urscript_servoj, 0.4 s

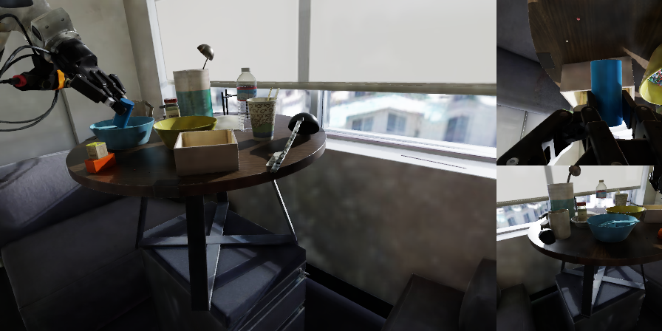R joints -17 -38 31 -150 -27 124 87, 414 -23 135, 25 -61 -75, 89 45 -6, 29. Camera 64 -607 227, 76 54 -36, 57 -82 -5
servoj([-0.3035, -0.6601, 0.5488, -2.6139, -0.4788, 2.1632, 1.5203])
rq_move(172)

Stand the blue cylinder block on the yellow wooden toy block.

servoj([-0.3261, -0.8124, 0.9293, -2.6736, -0.5643, 1.9910, 1.8839])
rq_move(254)
